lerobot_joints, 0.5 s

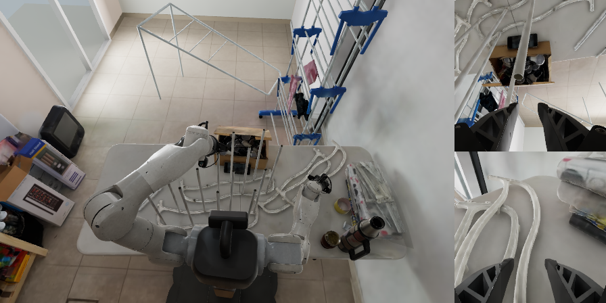R joints -76 -69 104 -72 31 30 -27, 518 -553 75, 62 -56 -55, -67 -74 0, 36. L joints 89 65 -127 -108 -15 -43 -41, 395 72 550, 55 -15 -82, 20 98 -4, 21. Camera -193 -2 1379, 56 2 -83, 6 -100 1
{"right_j1.pos": -76.4, "right_j2.pos": -68.8, "right_j3.pos": 104.0, "right_j4.pos": -72.3, "right_j5.pos": 30.5, "right_j6.pos": 30.4, "right_j7.pos": -27.3, "right_grip.pos": 44, "left_j1.pos": 89.0, "left_j2.pos": 64.9, "left_j3.pos": -126.8, "left_j4.pos": -108.3, "left_j5.pos": -14.5, "left_j6.pos": -43.1, "left_j7.pos": -40.6, "left_grip.pos": 26}

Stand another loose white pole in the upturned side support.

{"right_j1.pos": -76.4, "right_j2.pos": -68.8, "right_j3.pos": 104.0, "right_j4.pos": -72.3, "right_j5.pos": 30.5, "right_j6.pos": 30.4, "right_j7.pos": -27.3, "right_grip.pos": 44, "left_j1.pos": 104.4, "left_j2.pos": 41.2, "left_j3.pos": -122.4, "left_j4.pos": -99.4, "left_j5.pos": -22.6, "left_j6.pos": -41.0, "left_j7.pos": -54.8, "left_grip.pos": 26}
